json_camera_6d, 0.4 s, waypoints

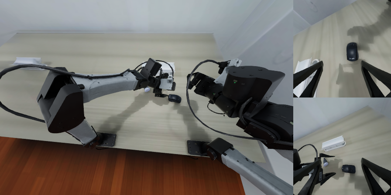R 232 -78 365, -4 -59 81, 94 26 23, 98. L 134 -59 512, 80 18 57, -19 98 -6, 91. Camera 564, -4 -40 -92
{"right": {"position": [0.232, -0.078, 0.365], "rotation": [0.347, -0.767, -0.539, 0.937, 0.259, 0.234], "gripper": 0.098}, "left": {"position": [0.134, -0.059, 0.512], "rotation": [0.566, 0.061, -0.822, -0.186, 0.981, -0.055], "gripper": 0.091}}

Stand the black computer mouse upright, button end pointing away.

{"right": {"position": [0.232, -0.079, 0.365], "rotation": [0.347, -0.767, -0.539, 0.937, 0.259, 0.234], "gripper": 0.098}, "left": {"position": [0.122, -0.029, 0.538], "rotation": [0.603, -0.173, -0.779, -0.264, 0.878, -0.399], "gripper": 0.098}}
